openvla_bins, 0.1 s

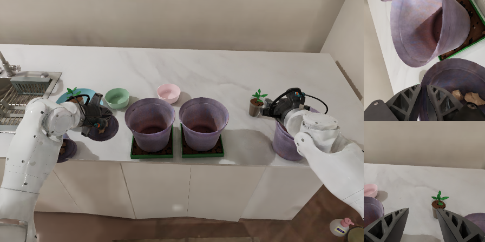R 302 -72 842, -10 -43 90, 100 -6 8, 34. L -261 -24 903, 36 -4 93, -37 91 18, 4. Camera 877, 2 -67 -74

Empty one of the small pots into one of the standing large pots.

128 128 128 128 128 128 117 129 127 128 128 128 128 0
